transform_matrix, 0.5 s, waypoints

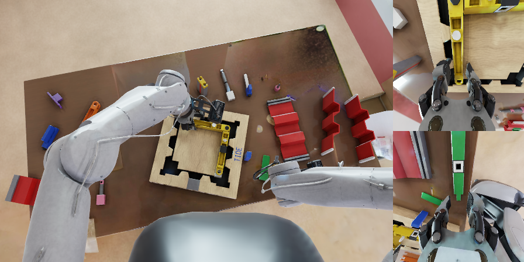R 293 -266 45, 9 -24 -97, -96 -28 -1, 39. L 498 34 54, -3 -30 -95, -98 19 -2, 33. Camera 190 16 1005, 28 1 -96, 4 -100 0
right matrix: 0.268 -0.959 0.086 0.293 -0.928 -0.281 -0.245 -0.266 0.259 -0.014 -0.966 0.045; gripper: 0.039
left matrix: -0.185 -0.982 -0.032 0.498 -0.937 0.186 -0.295 0.034 0.296 -0.025 -0.955 0.054; gripper: 0.033

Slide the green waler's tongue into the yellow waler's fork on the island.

right matrix: 0.270 -0.960 0.079 0.296 -0.928 -0.281 -0.245 -0.272 0.258 -0.007 -0.966 0.019; gripper: 0.040
left matrix: -0.184 -0.983 -0.030 0.498 -0.937 0.184 -0.296 0.034 0.296 -0.026 -0.955 0.054
